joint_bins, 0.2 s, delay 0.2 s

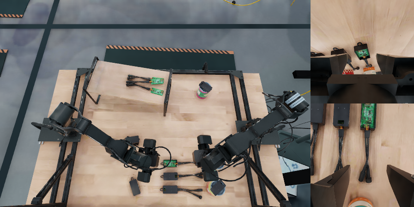R joints 34 87 56 -40 12 27, -152 -170 109, -2 38 -92, 100 8 2, 44. L joints -24 112 60 2 -17 -7, -151 16 47, 1 -67 -74, 98 -15 15, 55. Camera -301 31 1027, 42 0 -91, 1 -100 1

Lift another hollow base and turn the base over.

141 117 131 101 121 136 144 128 119 127 107 132 191 179
